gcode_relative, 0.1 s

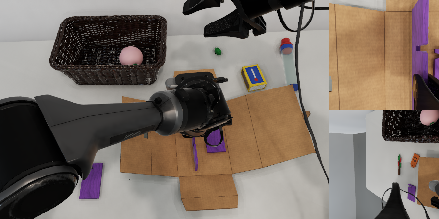R 366 -39 303, 21 79 -58, 0 -59 -80, 56. L 289 -29 54, 30 1 -95, 5 -100 0, 5. Camera 6 11 625, 50 4 -86, -1 -100 -5

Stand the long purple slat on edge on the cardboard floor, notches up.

T1 G91 G1 X0.0 Y0.0 Z0.0 A0.0 B0.0 C0.0 S55.9
T2 G91 G1 X0.1 Y0.0 Z-0.6 A0.0 B0.0 C0.0 S0.0
